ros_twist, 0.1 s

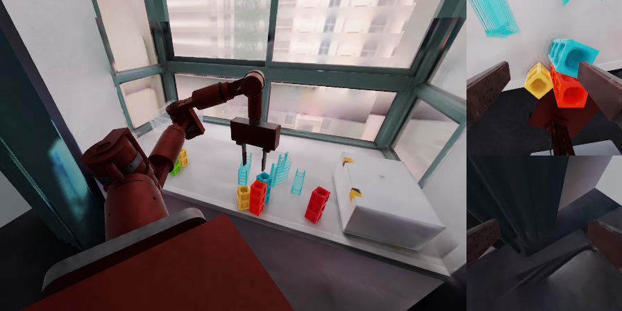R 613 -404 -99, 76 1 -65, 1 -100 0, 94. L 440 493 173, 4 -3 -100, 46 -89 4, 70. Base. Head 58 33. Camera 78 45 589, 43 71 -55, 86 -52 0

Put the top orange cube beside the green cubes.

right_twist: {linear: {x: 0.000, y: 0.000, z: 0.000}, angular: {x: 0.00, y: 0.00, z: 0.00}}
right_gripper: {position: 0.094}
left_twist: {linear: {x: -0.057, y: -0.161, z: -0.006}, angular: {x: 0.05, y: 0.10, z: -0.06}}
left_gripper: {position: 0.070}
cmd_vel: {linear: {x: 0.000, y: 0.000}, angular: {z: 0.00}}
head: {pan: 0.00, tilt: 0.00}
